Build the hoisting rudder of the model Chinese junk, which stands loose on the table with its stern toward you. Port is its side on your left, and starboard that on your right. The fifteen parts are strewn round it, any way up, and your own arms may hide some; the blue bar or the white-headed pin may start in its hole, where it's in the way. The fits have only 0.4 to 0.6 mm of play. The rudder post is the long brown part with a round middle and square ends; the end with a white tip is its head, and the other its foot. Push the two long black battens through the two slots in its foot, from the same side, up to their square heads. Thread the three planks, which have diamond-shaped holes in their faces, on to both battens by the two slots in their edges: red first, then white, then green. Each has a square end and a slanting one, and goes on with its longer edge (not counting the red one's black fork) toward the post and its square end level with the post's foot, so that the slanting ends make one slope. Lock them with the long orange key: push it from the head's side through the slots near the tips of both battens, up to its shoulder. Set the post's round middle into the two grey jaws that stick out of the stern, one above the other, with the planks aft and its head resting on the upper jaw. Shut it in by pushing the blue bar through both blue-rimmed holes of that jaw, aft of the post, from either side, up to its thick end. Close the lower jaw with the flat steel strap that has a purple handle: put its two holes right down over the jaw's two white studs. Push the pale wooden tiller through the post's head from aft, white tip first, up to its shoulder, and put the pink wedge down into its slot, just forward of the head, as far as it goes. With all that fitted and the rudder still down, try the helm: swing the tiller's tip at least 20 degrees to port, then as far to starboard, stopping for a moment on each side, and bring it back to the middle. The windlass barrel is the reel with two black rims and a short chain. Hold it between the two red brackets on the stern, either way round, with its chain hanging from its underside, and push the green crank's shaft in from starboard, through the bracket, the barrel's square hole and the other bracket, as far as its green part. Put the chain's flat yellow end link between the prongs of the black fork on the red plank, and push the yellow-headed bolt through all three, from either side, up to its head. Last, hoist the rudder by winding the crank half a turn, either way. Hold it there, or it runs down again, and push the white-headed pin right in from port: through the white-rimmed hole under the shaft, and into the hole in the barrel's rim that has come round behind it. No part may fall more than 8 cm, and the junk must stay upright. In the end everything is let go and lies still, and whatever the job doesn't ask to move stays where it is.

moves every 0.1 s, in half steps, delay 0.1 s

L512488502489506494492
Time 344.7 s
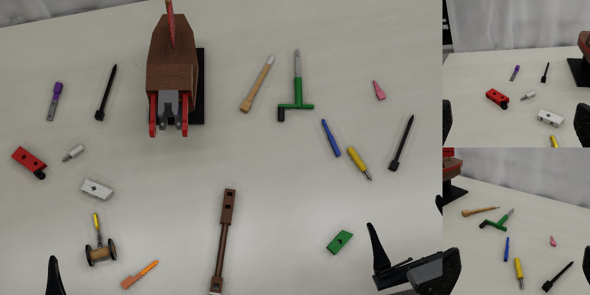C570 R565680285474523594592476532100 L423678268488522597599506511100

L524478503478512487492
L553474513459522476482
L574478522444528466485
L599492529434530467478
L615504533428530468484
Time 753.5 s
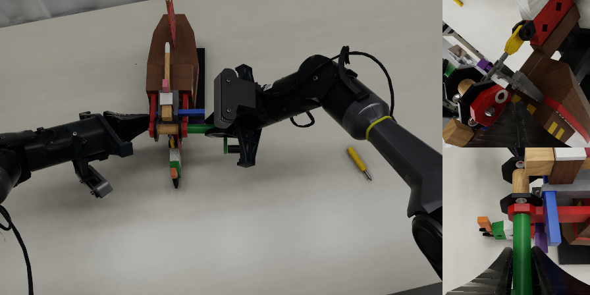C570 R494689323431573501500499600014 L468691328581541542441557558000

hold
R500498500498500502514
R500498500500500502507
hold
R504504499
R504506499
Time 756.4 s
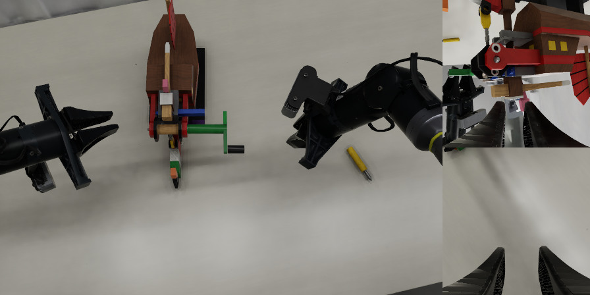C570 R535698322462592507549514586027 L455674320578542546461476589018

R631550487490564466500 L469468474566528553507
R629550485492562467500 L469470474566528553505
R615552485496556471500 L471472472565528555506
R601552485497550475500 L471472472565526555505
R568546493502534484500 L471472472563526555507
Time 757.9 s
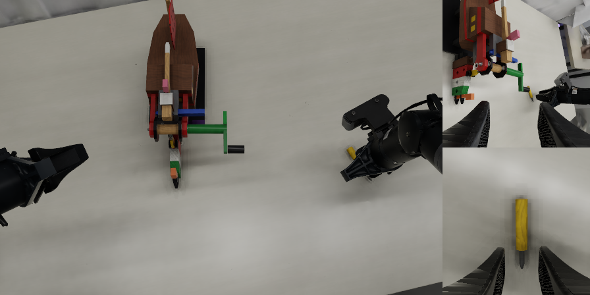C570 R565714317495599512587499549027 L449654300564551558570431484039

L477490479556526566500
L476492481556526566500
L478492483554526566500
L479496491550522563500
L482500496545518558500
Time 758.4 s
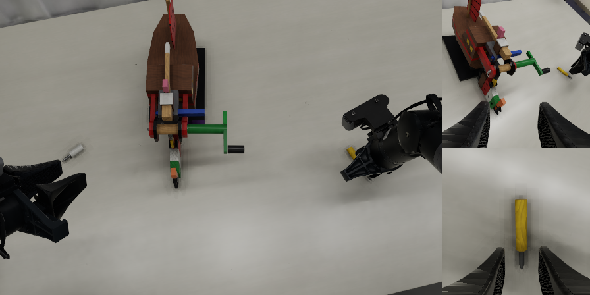C570 R565714317495599512587499549027 L449651293557553562581476446039

L487506506534512545500
L492510513526508536500
L490508517517502522500
L484504516510496513500
L480500515507492509500
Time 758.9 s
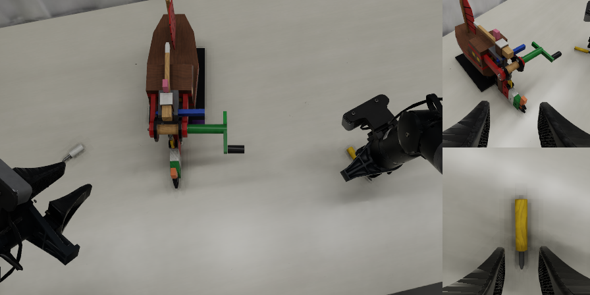C570 R565714317495599512587499549027 L450652293554555564576500435039

L480500513505492507500
L480500513505492505500
L480500513505492505500
L484500512503492504500
L489500509502494502500
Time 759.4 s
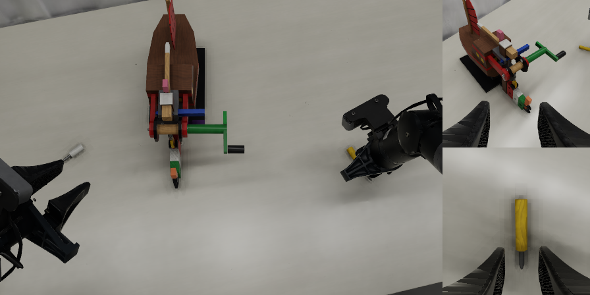C570 R565714317495599512587499549027 L449652294552554566578503437039

L494500503
hold
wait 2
R500512502
R497524504
R497532504
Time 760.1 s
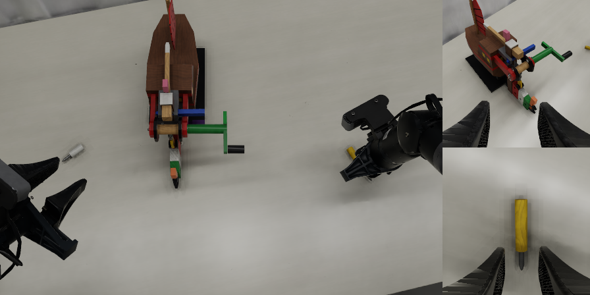C570 R565716317495599512587499549027 L448652294550555567578504438039

R497530504
R497524506
R497514504
R497512504
R497512504
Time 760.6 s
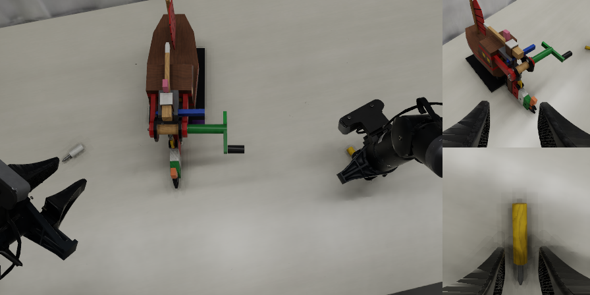C570 R565721318495599512587498549027 L448652294550555567578504438039

R496516503
R496516503
R496512501
R498506502
hold
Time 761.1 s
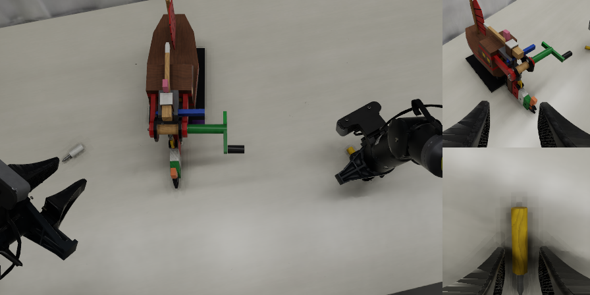C570 R565724318495599512587498549027 L448652294550555567578504438039

hold
hold
R498500500500500502474
R498500500500500502474
R498500500500500502488
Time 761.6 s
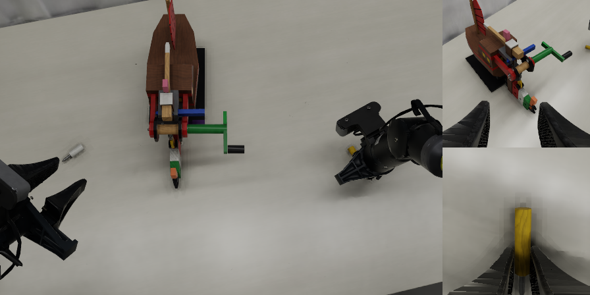C570 R565724318495599512587498550011 L448652294550555567578504438039

R498500500500500502491
R498500500500500500491
R500500500500500500491
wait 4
R500488500 L505494495494498501496
R500478500 L511490489486494500500
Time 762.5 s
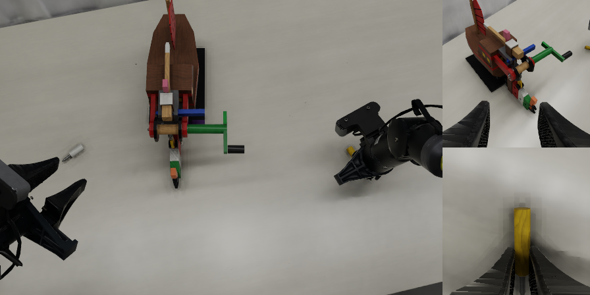C570 R564724318494599512587499550011 L448653294550555567579503439038

R474454513515484496491 L520500488478486501490
R448428527531466494491 L527512492471480504492
R422412540547450492491 L530512500475474505491
R412408543557444494491 L529504510483470506494
R404408540561442496491 L530492518496472501500
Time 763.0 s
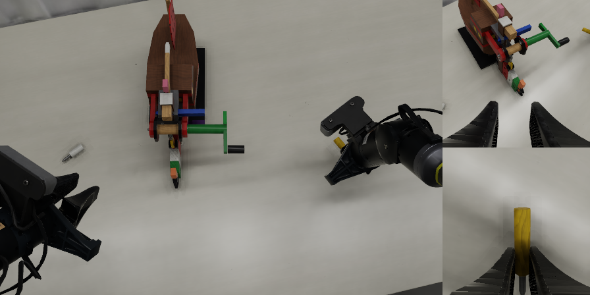C570 R554713322492595529574486566011 L454656291540569560586495449023

R400406535563440498491 L533482525502474498500
R397404529562440502491 L533482529506482497500
R396402524562442504491 L532484533509486495500
R395400518560444504491 L521488525508494497500
R393398514560444504491 L512488520508498499500
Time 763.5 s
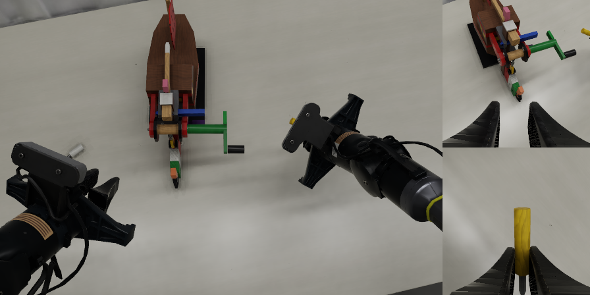C570 R533698327473577558543456579011 L460656294533569565592494460023

R394396510562446504491 L506490513
R394394506564446504491 L507492511
R395394502566444503491 L507492509
R394392496568444501491 L505492509
R394396490568442501491 L503492508
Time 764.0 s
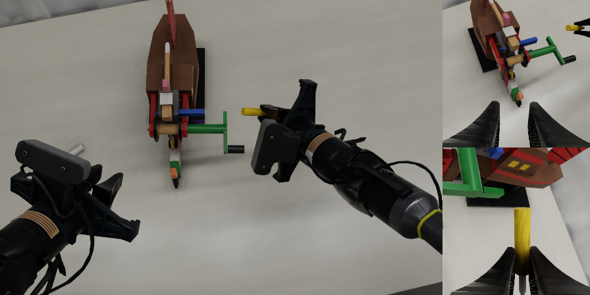C570 R512681328446550568515427566011 L460655295533568566591495460023

R393400488569442499491 L503492506
R394414480567440499491 L501494504
R395426472567440497491
R399438458565438497491
R400446448563438498491
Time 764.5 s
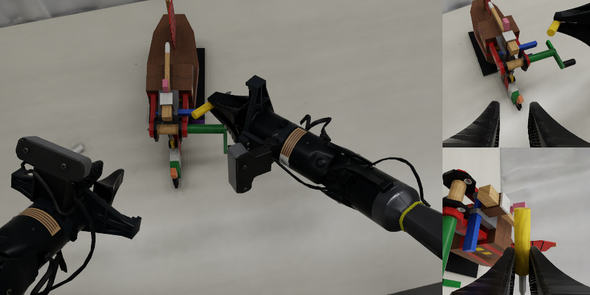C570 R491668325420524555492405529011 L460654296533567567591495460023

R402452433563438498491
R401458422565440497491
R412456422559454496491
R421454427553468497491
R441456446539484497491
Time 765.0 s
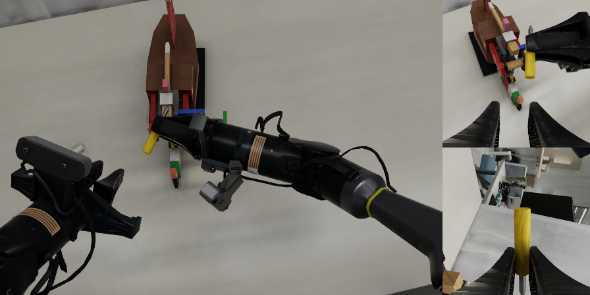C570 R472662311404511528485402486011 L461654296533567567591495460023

R457460462527496497491
R478470485514502498491
R492476499508504501491
R499472506504504503491
R501470504503504504491
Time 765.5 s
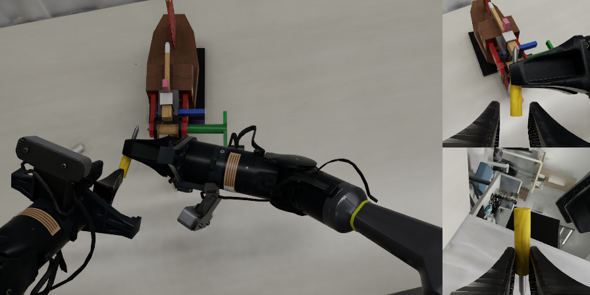C570 R466661305404512525482405475011 L461654296533567567591495460023

R501472504503502504491
R501470504503502506491
R500476502
R500484500
R500492500
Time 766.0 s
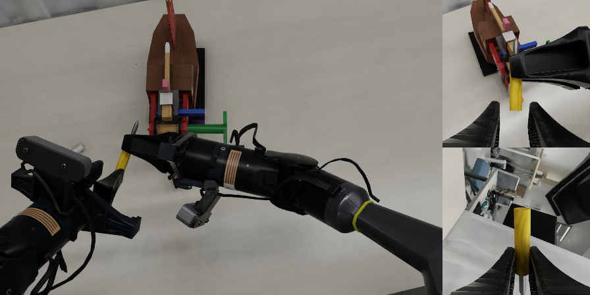C570 R467658306404509526484405474011 L461654296533567567591495460023

hold
hold
hold
L505508505498498500500
L509514511
L510518515
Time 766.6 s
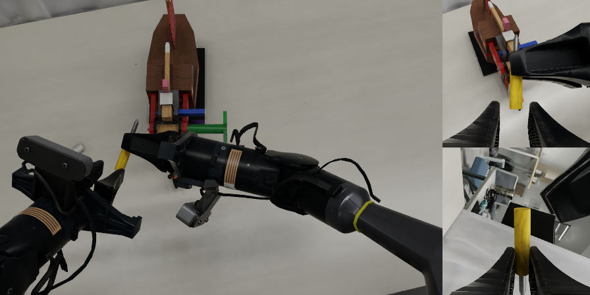C570 R467657306404509527484405474011 L461655297532568566592495460023

L510516515
L510518513498496498500
L507516507
L505516505
L505518505
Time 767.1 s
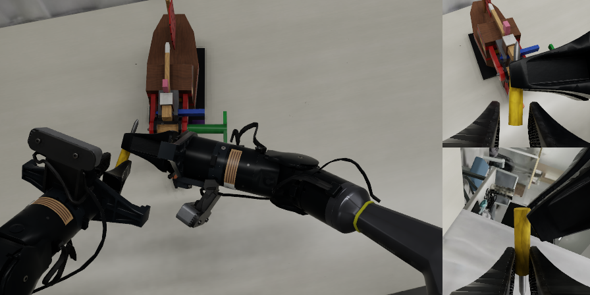C570 R467657306404509527484405474011 L462657300532567567592495461023

L507522507
L507520507
L504516503
L502512498
L503510496
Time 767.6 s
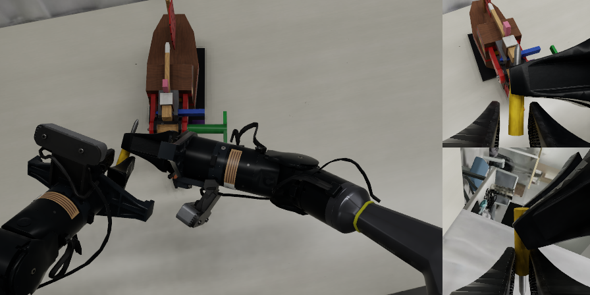C570 R467657306404509526484405474011 L463658301532567567592495462023

L503512496
L501512496
L501508496
L500504498
hold
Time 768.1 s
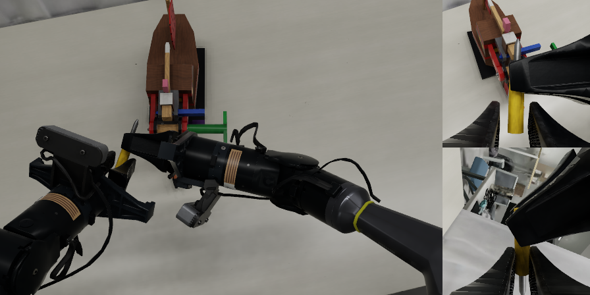C570 R467657306404509526484405474011 L463659301532568567592494462023

hold
L500502498500500500477
L500500500500500500477
L500500500500500500490
L500500500500500500490
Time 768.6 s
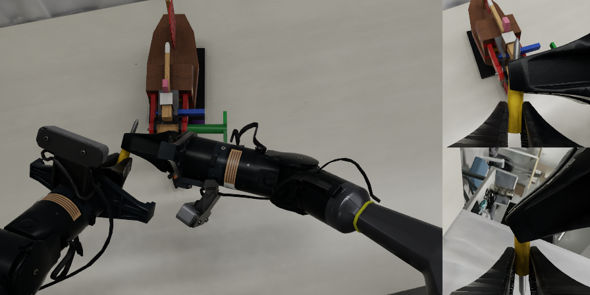C570 R467657306404509526484405474011 L463660301532568566592494462011

L500500500500500500490
hold
hold
hold
hold
R500500500500500500514
R500500500500500500508
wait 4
